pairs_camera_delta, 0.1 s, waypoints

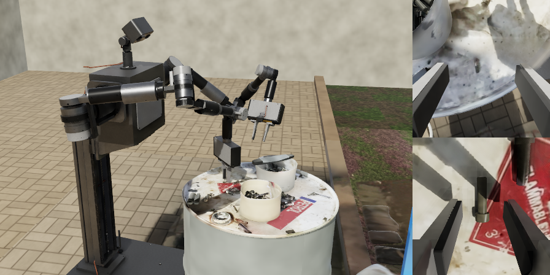R 85 168 1963, 0 94 34, 45 31 -84, 27. L 232 1 2049, -25 96 -11, -87 -17 47, 44. Camera 856, 0 -94 -34

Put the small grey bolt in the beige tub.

R: position x=+0 y=+9 z=+5 rotation rx=+0.1 ry=+0.1 rz=+0.0 grip=-27 | L: position x=+0 y=+0 z=+0 rotation rx=+0.0 ry=-0.2 rz=+0.1 grip=-1
